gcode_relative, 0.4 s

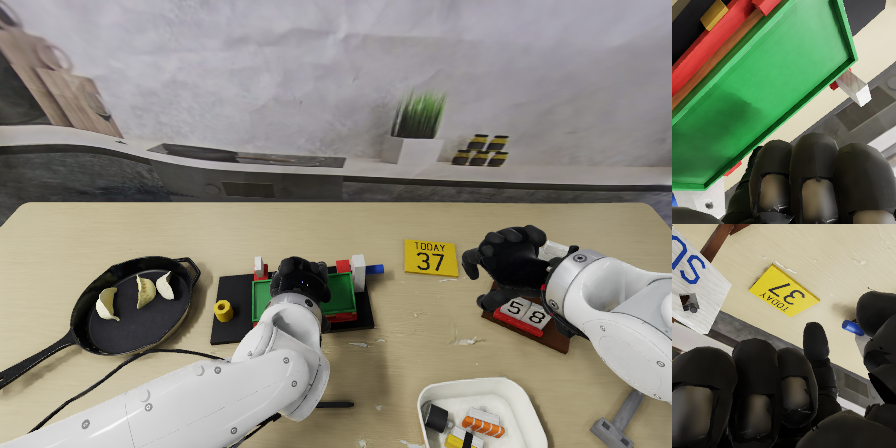R 475 -227 152, 0 26 -97, -100 -1 0, 30, tips -42 -142 187, -24 -179 187, -26 -129 97, -21 -133 86, 2 -125 79. L 521 56 49, 23 3 -97, 97 11 23, 86, tips -75 94 196, -51 203 201, -20 121 110, -9 124 99, -1 121 84. Camera 163 -12 615, 70 1 -72, 0 -100 -1

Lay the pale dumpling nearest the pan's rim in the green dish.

T1 G91 G1 X0.0 Y0.0 Z0.0 A0.0 B0.0 C0.0 S29.7
T2 G91 G1 X-3.6 Y1.7 Z14.6 A0.2 B0.0 C0.0 S89.1
T2 M100 (thumb) -1.8 -1.1 -0.9
T2 M100 (index) -1.8 1.5 -0.4
